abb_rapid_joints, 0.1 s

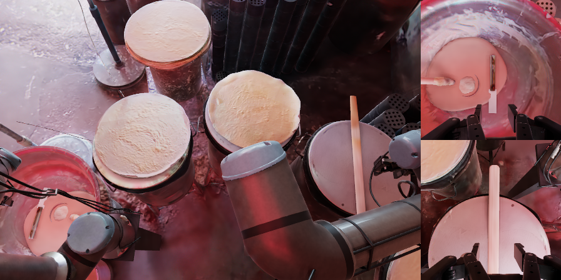R joints 19 -111 122 -100 -92 -66, 224 -578 982, -4 0 -100, 8 100 0, 56. L joints 150 -82 132 -140 -90 60, 90 729 781, 0 0 -100, -1 100 0, 44. Camera -31 -34 1775, 39 1 -92, 6 -100 1
T_ROB_R: MoveAbsJ [19.2,-110.6,121.6,-100.2,-92.4,-65.7], vmax, fine, tool0;
T_ROB_R: g_MoveTo 56.2;
T_ROB_L: MoveAbsJ [149.9,-81.9,131.8,-140.0,-90.3,60.0], vmax, fine, tool0;
T_ROB_L: g_MoveTo 43.5;

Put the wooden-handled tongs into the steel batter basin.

T_ROB_R: g_MoveTo 56.4;
T_ROB_L: MoveAbsJ [150.1,-81.8,131.8,-140.0,-90.3,60.1], vmax, fine, tool0;
T_ROB_L: g_MoveTo 43.7;
